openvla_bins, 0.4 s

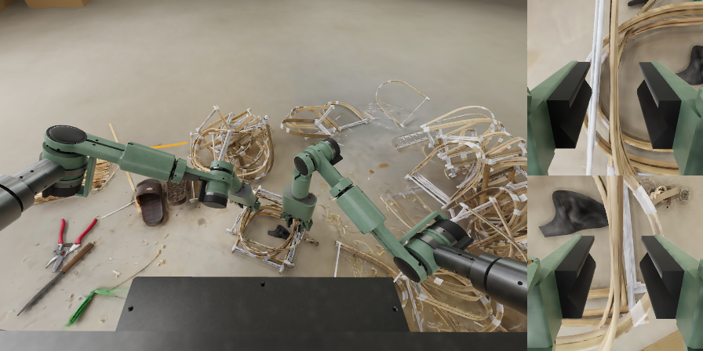R 109 174 864, 4 60 80, 88 36 -32, 30. L -59 112 910, 13 39 91, 93 27 -25, 30. Base. Camera 899, 0 -66 -75

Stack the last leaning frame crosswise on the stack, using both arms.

128 114 109 127 128 128 253 129 118 111 128 128 130 254 128 128 128
